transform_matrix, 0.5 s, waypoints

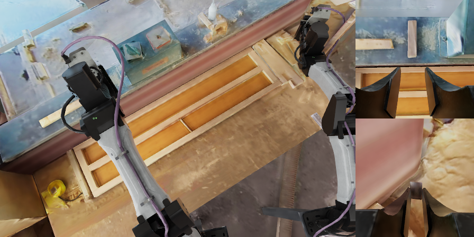R 740 -377 65, 91 -40 -12, -40 -92 1, 17. L 495 424 282, 77 28 -58, 34 -94 0, 38. Camera 135 205 899, 34 1 -94, -18 -98 -8
right matrix: 0.118 -0.403 0.908 0.740 -0.042 -0.915 -0.401 -0.377 0.992 0.009 -0.125 0.065; gripper: 0.017
left matrix: 0.544 0.337 0.769 0.495 0.193 -0.941 0.276 0.424 0.817 -0.001 -0.577 0.282; gripper: 0.038

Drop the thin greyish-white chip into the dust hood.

right matrix: 0.102 -0.404 0.909 0.740 -0.042 -0.915 -0.401 -0.377 0.994 0.003 -0.110 0.068; gripper: 0.000
left matrix: 0.544 0.337 0.769 0.495 0.193 -0.942 0.276 0.424 0.816 -0.002 -0.577 0.282; gripper: 0.039
